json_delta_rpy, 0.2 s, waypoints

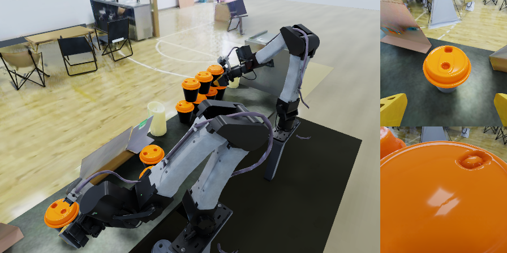R 401 -330 131, 75 48 -45, 54 -84 -1, 69. L 238 528 120, 84 30 -45, 34 -94 1, 93. Camera -196 606 663, 51 -61 -61, -77 -64 0

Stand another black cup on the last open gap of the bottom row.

{"right": {"position": {"x": -0.7, "y": 0.8, "z": -1.6}, "rotation": {"roll": -0.3, "pitch": 0.6, "yaw": 0.1}, "grip": 1.00}, "left": {"position": {"x": 0.2, "y": -0.2, "z": -0.1}, "rotation": {"roll": -0.1, "pitch": 0.2, "yaw": 0.5}, "grip": 1.00}}
